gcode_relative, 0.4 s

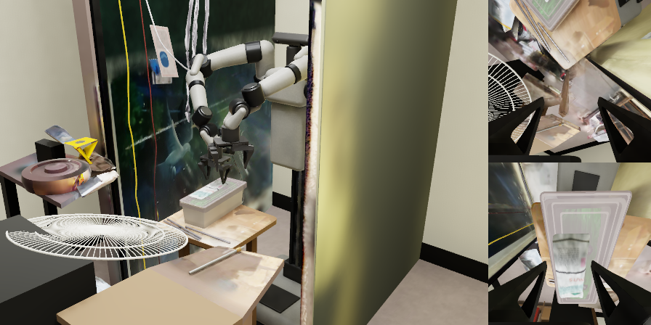R 355 -84 122, 0 -1 -100, -15 99 -1, 74. L 533 164 285, -1 0 -100, -83 55 0, 89. Camera 1645 1198 853, -71 -62 -34, -66 75 0

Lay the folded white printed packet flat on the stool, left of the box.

T1 G91 G1 X-2.3 Y1.9 Z-11.4 A0.0 B0.0 C0.0 S74.2
T2 G91 G1 X0.0 Y0.0 Z0.0 A0.0 B0.0 C0.0 S87.9
